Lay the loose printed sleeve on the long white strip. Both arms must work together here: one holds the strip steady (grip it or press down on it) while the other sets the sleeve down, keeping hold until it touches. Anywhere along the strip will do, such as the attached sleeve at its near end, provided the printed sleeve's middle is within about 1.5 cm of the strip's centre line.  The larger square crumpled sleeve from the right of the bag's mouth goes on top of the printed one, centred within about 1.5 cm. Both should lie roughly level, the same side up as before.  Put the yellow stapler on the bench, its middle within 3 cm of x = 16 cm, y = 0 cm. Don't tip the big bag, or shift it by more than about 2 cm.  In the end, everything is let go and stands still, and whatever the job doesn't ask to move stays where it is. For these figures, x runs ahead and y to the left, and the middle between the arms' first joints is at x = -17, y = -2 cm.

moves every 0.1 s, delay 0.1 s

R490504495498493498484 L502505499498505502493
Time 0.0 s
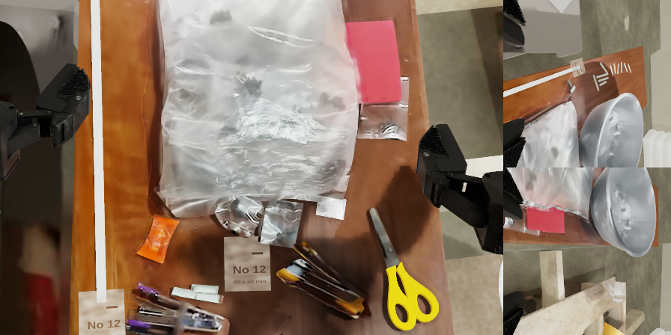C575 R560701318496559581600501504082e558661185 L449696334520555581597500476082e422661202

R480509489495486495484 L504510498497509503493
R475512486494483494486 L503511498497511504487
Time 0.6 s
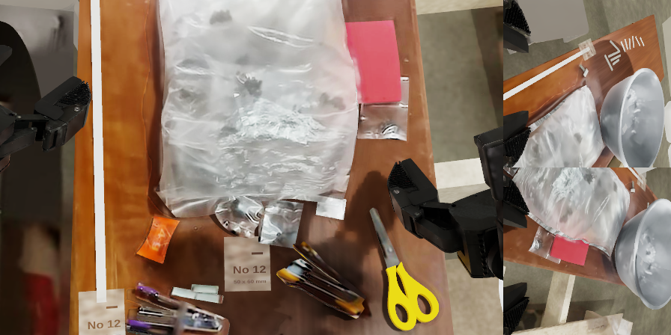C575 R548707311480568570594492535066e575658187 L452702332532562571590503456066e409658209

R473510487494482494500 L504511498497511504491
R475510487494482494500 L504512497496512504487
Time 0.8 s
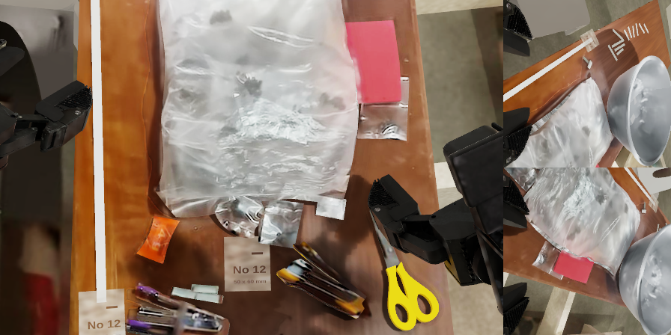C575 R542709308474572565588490546066e580656190 L453705331536565567586504449060e406656212

R475510487495483494500 L503511499496512504490
R474511487494483494500 L504511499497511504486
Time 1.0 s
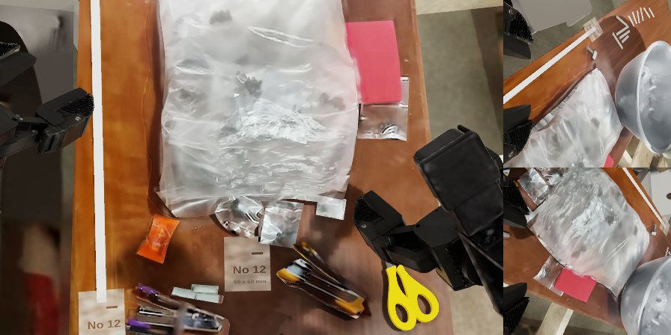C575 R538711305470575558581489557066e584654194 L454707331540568561581504442053e402655215

R474512487494482494500 L504511499497511504490
R476511488495482494500 L504511498497512504487
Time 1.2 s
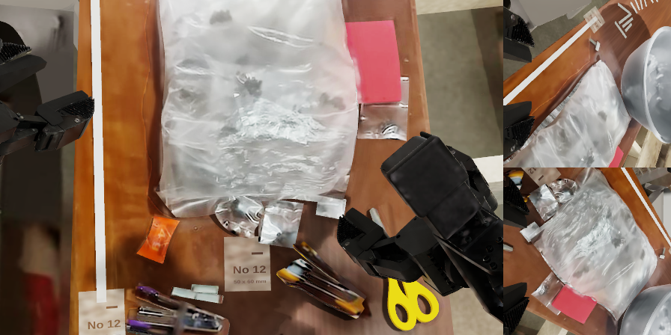C575 R533713302466579551573488567066e587653198 L455710330543570556576505436046e400653218

R476511486495482494500 L503511499497512505491
R475510487494483493500 L503511499496511505487
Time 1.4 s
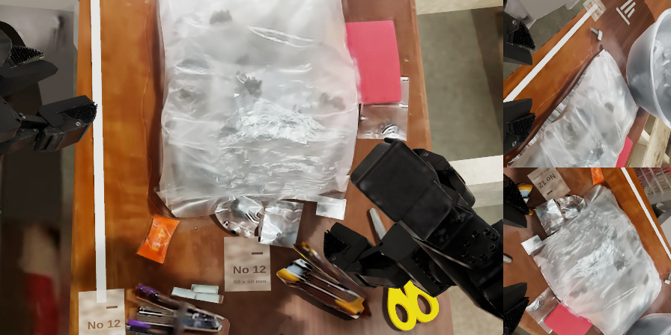C575 R528715299463582544564488576066e590651204 L456712329546573551571505429039e397651222

R475511487494483493500 L504511499496511504490
R475511487495482494500 L503510499497512504486
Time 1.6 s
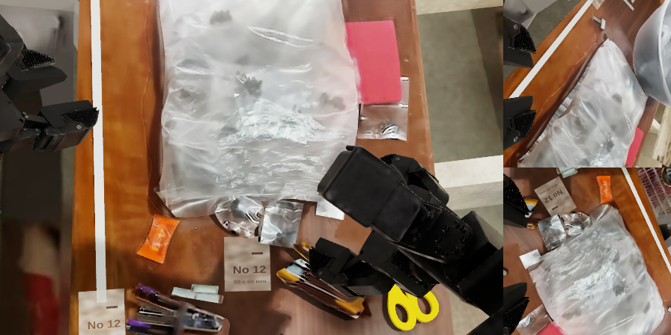C575 R523717296462585536554489584066e591649209 L457714329547576545565504424033e396649226

R477512487495482494500 L503511498497512504490
R477511487495482494500 L503511499497511504487
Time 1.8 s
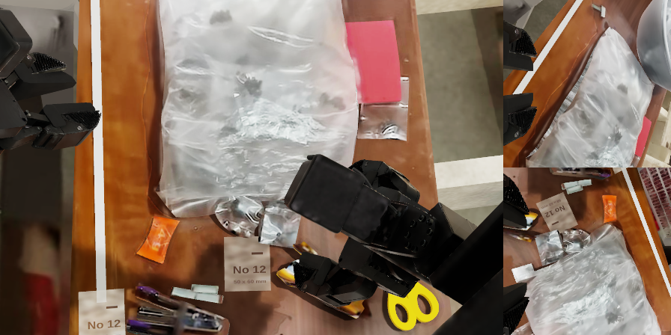C575 R518720293462588528542490590066e591648216 L458717328549578539558504418025e395648229

R476510488495482494500 L503511499497511504491
R477509489495484494500 L503510499497510504488
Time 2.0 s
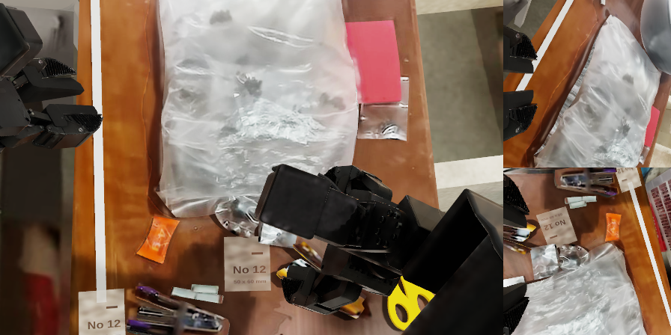C575 R514722290463591519530492595066e590646222 L458719327550580533551503414019e395646233

R481508491496487495500 L502509499497509504492
R485507492497489496500 L502507500498507503495
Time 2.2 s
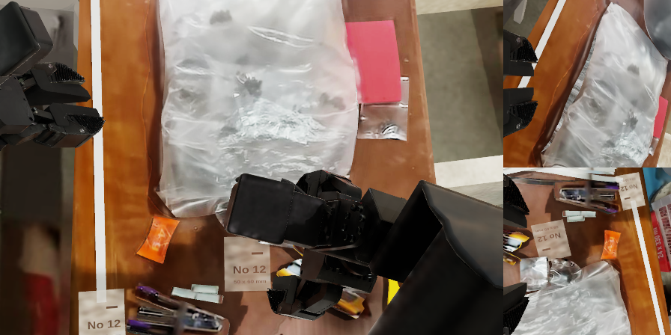C575 R509724288464593512520495598066e587645227 L459721327550582527545502411012e395645236

R492504496498494497500 L500503501499504501500
R493503497498495498500 L500503500499503501492
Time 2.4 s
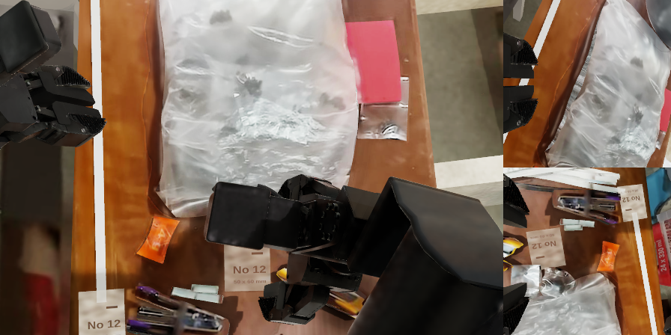C575 R507725286466594508514496599066e586645231 L460722327550583524541502409008e396644238

R494503497498494498500 L500504500499504501492
R493503497499494498500 L501503500499504501500
